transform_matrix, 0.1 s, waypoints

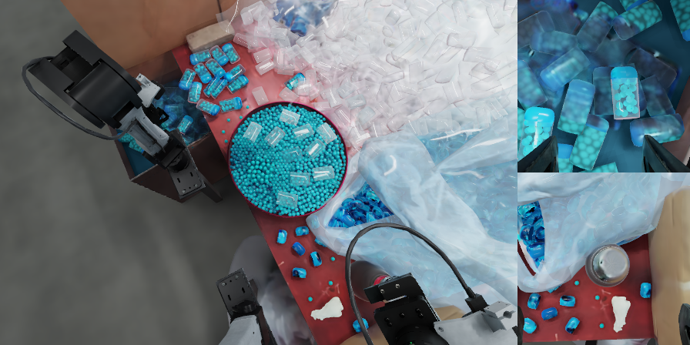R 275 -274 307, 48 -1 -88, 0 -100 1, 98. L 0 430 -27, 42 25 -87, 53 -85 1, 55. Camera 118 -70 723, 11 22 -97, 89 -45 0
right matrix: 0.878 -0.002 0.479 0.275 0.005 -1.000 -0.012 -0.274 0.479 0.013 -0.878 0.307; gripper: 0.098
left matrix: 0.736 0.527 0.424 0.000 0.465 -0.850 0.249 0.430 0.492 0.013 -0.871 -0.027; gripper: 0.055

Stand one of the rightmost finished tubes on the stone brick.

right matrix: 0.877 -0.002 0.480 0.275 0.004 -1.000 -0.012 -0.274 0.480 0.013 -0.877 0.307
left matrix: 0.865 0.360 0.350 0.034 0.307 -0.931 0.198 0.436 0.397 -0.063 -0.915 0.028
